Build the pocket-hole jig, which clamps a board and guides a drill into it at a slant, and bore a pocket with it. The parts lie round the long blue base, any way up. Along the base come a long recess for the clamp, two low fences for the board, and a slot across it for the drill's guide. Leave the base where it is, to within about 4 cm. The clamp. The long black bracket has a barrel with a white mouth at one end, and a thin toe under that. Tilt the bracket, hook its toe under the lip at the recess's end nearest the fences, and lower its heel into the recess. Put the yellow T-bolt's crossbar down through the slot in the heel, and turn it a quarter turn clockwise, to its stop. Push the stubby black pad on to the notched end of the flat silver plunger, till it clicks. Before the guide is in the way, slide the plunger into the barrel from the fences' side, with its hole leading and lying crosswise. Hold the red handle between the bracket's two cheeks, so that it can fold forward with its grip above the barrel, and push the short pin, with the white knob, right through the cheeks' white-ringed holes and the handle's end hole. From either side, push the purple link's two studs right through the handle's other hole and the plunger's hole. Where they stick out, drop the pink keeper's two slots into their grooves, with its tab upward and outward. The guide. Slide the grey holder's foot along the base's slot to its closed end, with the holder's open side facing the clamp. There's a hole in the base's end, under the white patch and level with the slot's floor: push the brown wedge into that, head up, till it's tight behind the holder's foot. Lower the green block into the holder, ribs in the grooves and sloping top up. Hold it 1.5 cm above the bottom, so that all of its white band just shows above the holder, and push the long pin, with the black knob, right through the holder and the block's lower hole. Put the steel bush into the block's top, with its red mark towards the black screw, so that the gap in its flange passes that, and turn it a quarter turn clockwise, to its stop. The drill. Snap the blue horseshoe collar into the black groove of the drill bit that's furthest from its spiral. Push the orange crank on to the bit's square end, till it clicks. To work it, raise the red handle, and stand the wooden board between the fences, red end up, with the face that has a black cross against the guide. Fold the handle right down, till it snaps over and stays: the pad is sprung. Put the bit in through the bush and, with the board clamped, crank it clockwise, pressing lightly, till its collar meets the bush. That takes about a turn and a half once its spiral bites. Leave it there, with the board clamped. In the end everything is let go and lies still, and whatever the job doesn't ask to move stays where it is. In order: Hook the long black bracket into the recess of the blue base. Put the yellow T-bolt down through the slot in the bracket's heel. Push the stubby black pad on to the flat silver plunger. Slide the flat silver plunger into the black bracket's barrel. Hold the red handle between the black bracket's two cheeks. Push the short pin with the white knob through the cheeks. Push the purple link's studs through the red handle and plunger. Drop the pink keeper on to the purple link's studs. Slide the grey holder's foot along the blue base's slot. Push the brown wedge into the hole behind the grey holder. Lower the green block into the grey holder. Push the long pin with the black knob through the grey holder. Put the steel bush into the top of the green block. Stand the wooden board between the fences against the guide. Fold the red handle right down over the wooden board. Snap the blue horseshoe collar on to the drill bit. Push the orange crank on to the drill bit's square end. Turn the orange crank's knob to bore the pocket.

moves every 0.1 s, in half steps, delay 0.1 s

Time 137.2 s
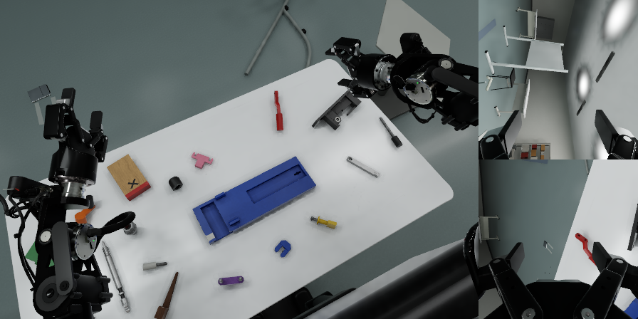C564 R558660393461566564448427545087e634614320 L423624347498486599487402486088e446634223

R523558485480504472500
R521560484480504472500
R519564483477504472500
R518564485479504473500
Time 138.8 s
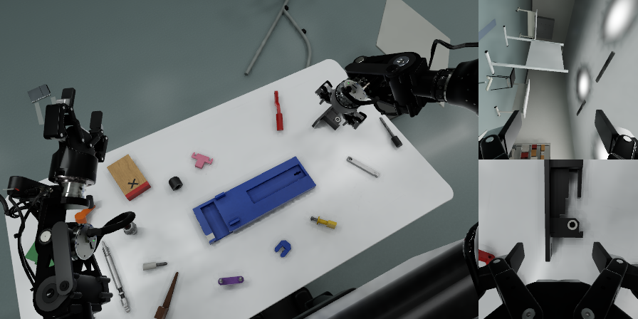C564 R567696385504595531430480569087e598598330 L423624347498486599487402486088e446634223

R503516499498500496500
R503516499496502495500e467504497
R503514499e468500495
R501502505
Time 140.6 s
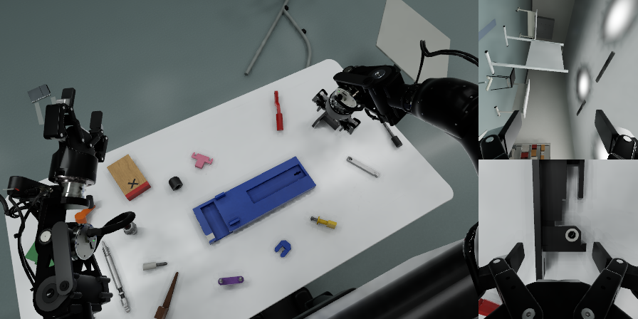C564 R568708388506595530430483569087e588608328 L423624347498486599487402486088e446634223

R504514500
R504508498
R502504497
R501504498
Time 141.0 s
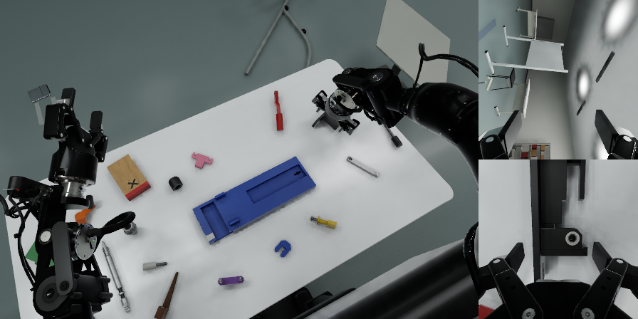C564 R568710389507595530430483569087e588610327 L423624347498486599487402486088e446634223

R501504498
R502502497
hold
hold
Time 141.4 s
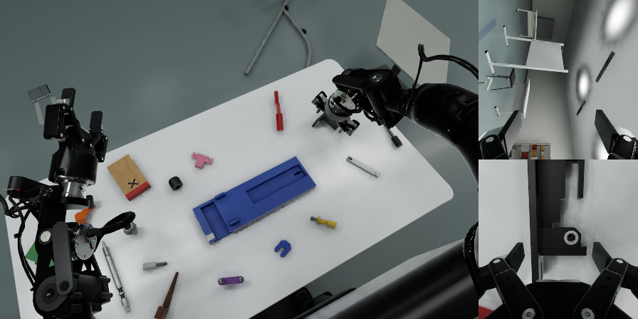C564 R569710388507595529430484570087e587610327 L423624347498486599487402486088e446634223

hold
hold
R501498503500502500460
R500500500500502500460
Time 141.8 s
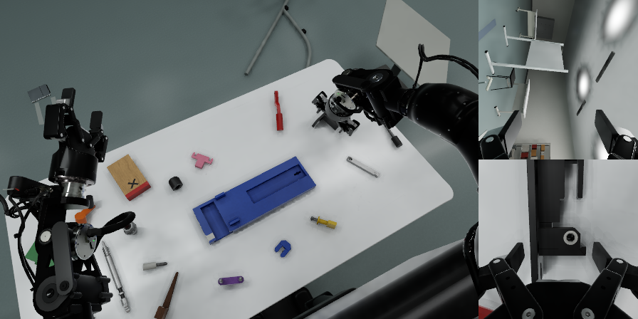C564 R569710389507595529431483570076e587610327 L423624347498486599487402486088e446634223

R498502499500500500460
R498504496498498499460
R498504496497498501460
R499504497500500500460
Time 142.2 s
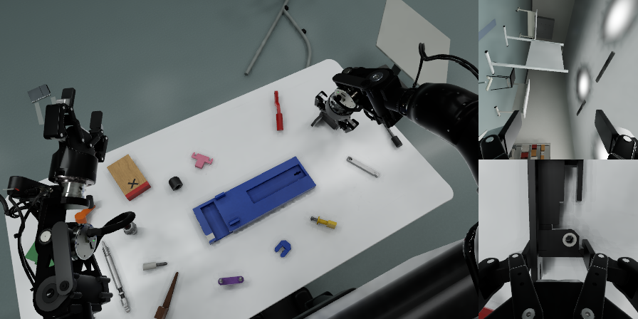C564 R569709389507595529430483570063e587610327 L423624347498486599487402486088e446634223

R502504497
R500504496
R500504496
R500504496
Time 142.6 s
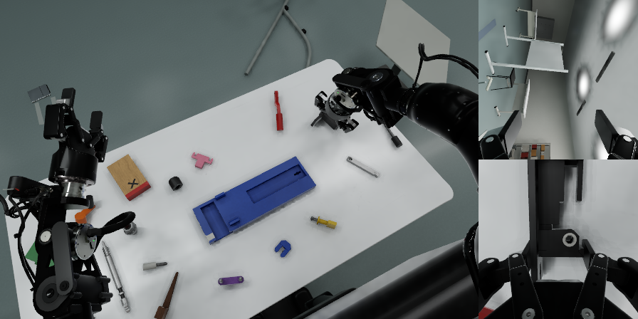C564 R569709389507595530431483570063e588609327 L423624347498486599487402486088e446634223

R500504496
R500504496
R500504496
R500504496
R500504496
R500504496
R500504496
R500504496
R500504496
R502488497
R502474497
R502460504
R502456508
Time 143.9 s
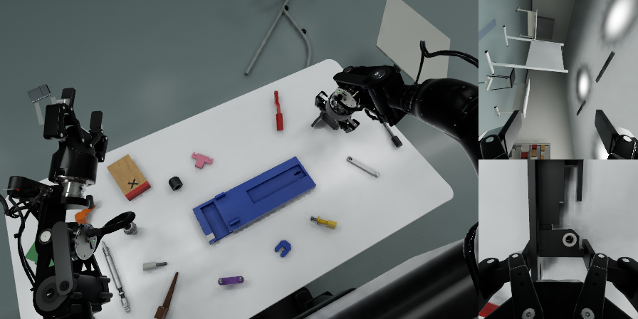C564 R568706388507595529430484570063e588606328 L423624347498486599487402486088e446634223

R503474507
R504490505
R505498503
R504496505
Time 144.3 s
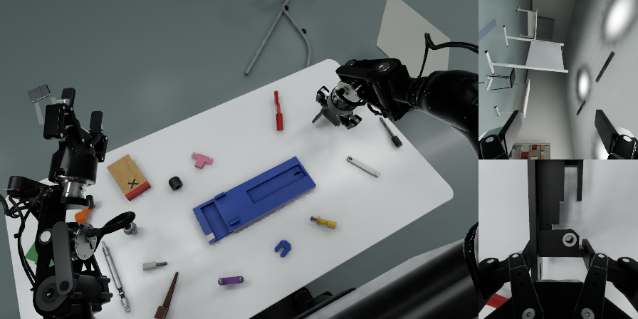C564 R568703388507596529431484570063e589603328 L423624347498486599487402486088e446634223

R504496505
R504496505
R502496504
hold
hold
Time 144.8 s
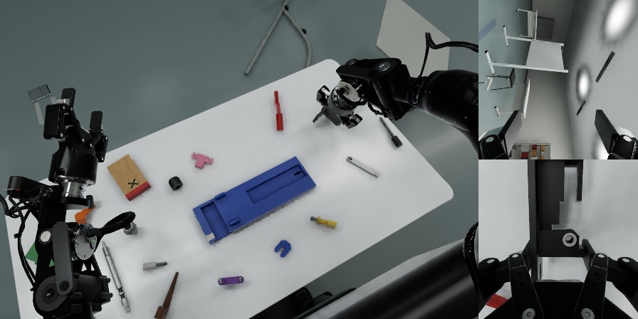C564 R568703388507595529431483570063e589602328 L423624347498486599487402486088e446634223

hold
hold
R491472492496504511490 L524500484496508491460
R481446482491508523490 L547502468494514483460
R480448486493506524490 L540504468494512487460
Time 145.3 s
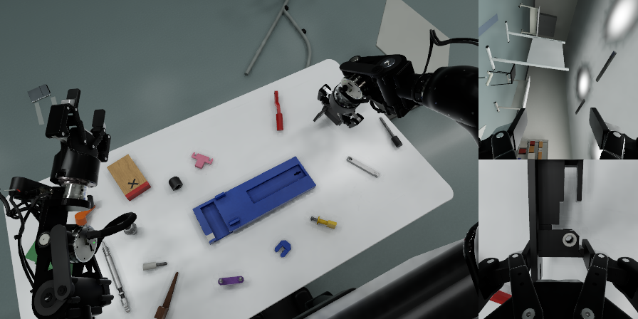C564 R567697387501596526434481573063e592598329 L428623344503487599480403488057e446634220

R478458482493506524490 L544516477492512486479
R474458478488508528490e530458497 L558522481492516482491
R475464483491506523490e519466495 L550522486493514484500
R485466486495506520490 L550522486493514484500
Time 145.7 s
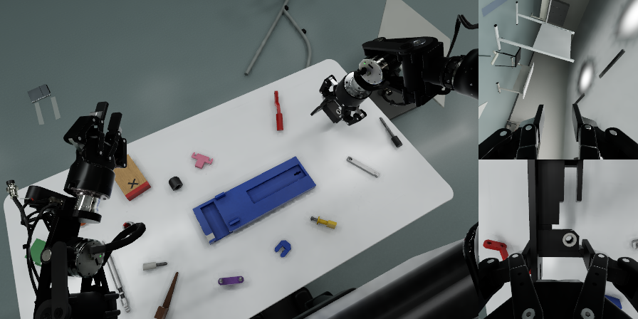C564 R563689383486597521441475577063e600590329 L438627341511492599468405496037e446635215

R478466478491508527490 L560524485492518482500
R478468482492506525490 L555522486493516484500
R477468484493506524490 L555522486493516484500
R473464479491508527490e523478493 L564522482492518482500
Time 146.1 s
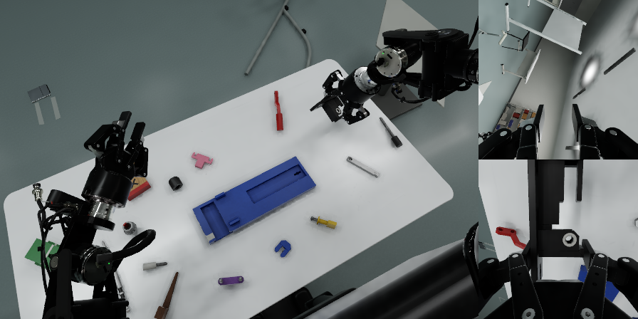C564 R560683379472595516449471581063e606585328 L449630338522494597457410504037e446637212

R476466481492506525490e518478492 L559520484493516484500
R484470484492506521490 L559518484493516484500
R479468481490508524490 L565518480491518483500
R478468482492506525490 L561518483492516486500
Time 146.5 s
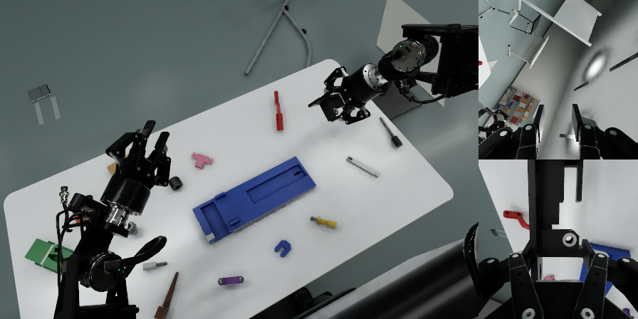C564 R556677376457589512459468586063e611582326 L462634334533496594447416515037e447638210

R478468482492506525490 L560514482493516484500
R475466480491508527490 L566514479492520482500
R476470481493508524490 L562512481493518484500
R478470482491508523490 L562508481495516485500
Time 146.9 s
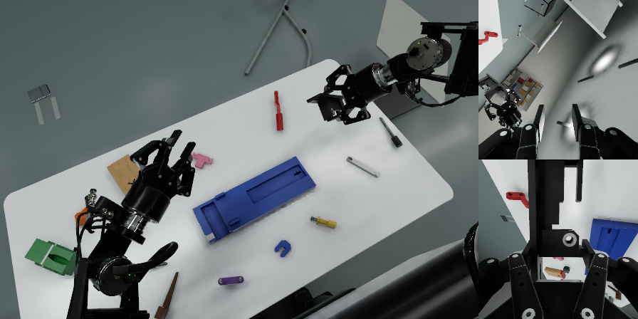C564 R552671372443581510469467589063e618582325 L474637331544497590441424526037e448639209

R476464481491508527490 L569506478493518484500
R478468482492506525490 L563508479493518484500
R482472480491506523490e517498494 L563504491495516485500
R477470480489508526490e517498494 L571502498495516485500
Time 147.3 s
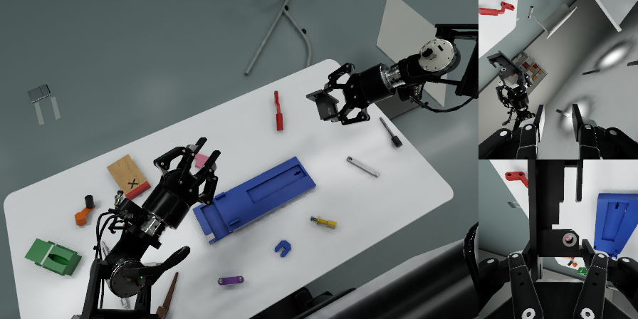C564 R548664368430571508479469593063e623582324 L487638327554495584437432537037e449641210

R481472482491508523490 L569496501495516488500
R480468479491508527490 L538496502497510493500
R471458474489510535490 L512496503
R472458472486512536490
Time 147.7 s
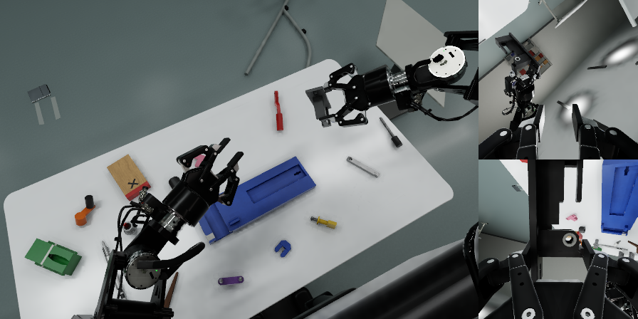C564 R544657364418556509491472596063e627582322 L496637327559494580436436543037e451642212

R472458472486510536490
R472456472488510537490 Le491490499
R472458472488512537490 Le491490499
R473458470486512536490
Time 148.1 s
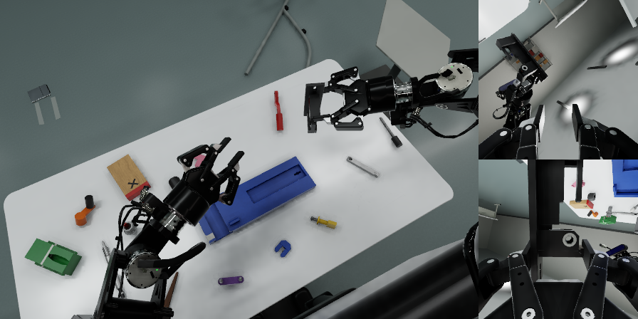C564 R538649359407535512505481598063e632585321 L496638328560494580436437543037e450641213

R473458470486510536490
R474458473486510536490
R474460473486510536490
R473460470485510537490
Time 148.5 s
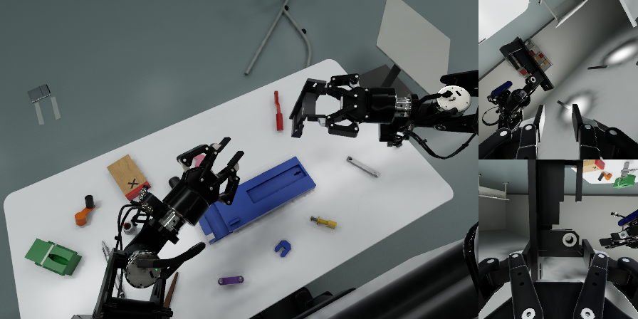C564 R533640354402512517516492598063e633589321 L496638328560494580436436543037e450641213

R472462469483510536490e504542505
R472462469484510535490e504550505
R473460470486510536490
R473460468485510537490
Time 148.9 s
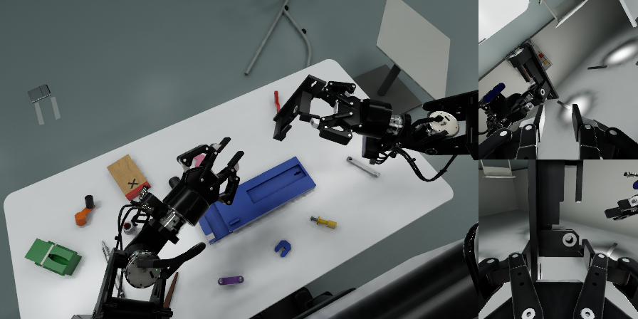C564 R528632349404489525524507597063e633597322 L496637328560494580436436543037e450641213

R473462468485510537490
R483478478489504522490e500548500
R484482484490504517490
R486474485491508523490
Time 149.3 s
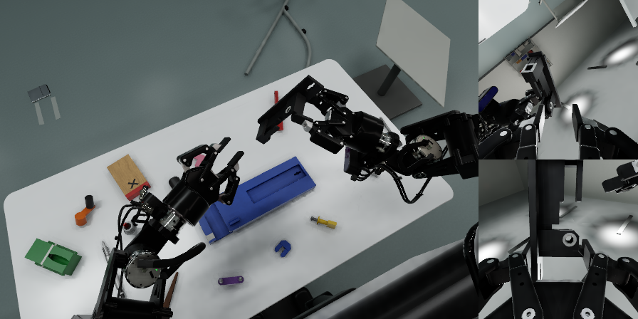C564 R525627345409474531527518594063e630606324 L496637328560494580436436543037e450641213

R483474478490506524490
R492486490492504514490
R492488493493502512490
R492486490495502513490e503546488
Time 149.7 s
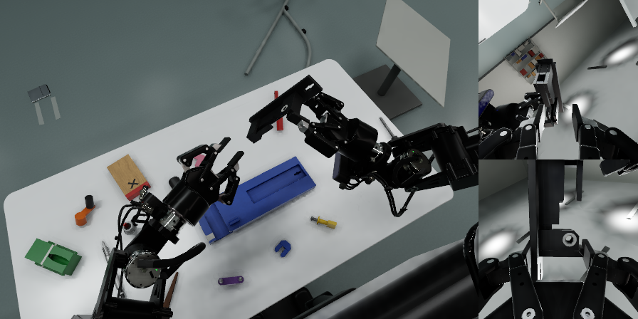C564 R522623342413465535528525593063e629614323 L496637328560494580436436543037e450641213

R492486490495504513490e502550485
R494488494493504512490
R493488491493502512490
R493486491495502513490e498544485
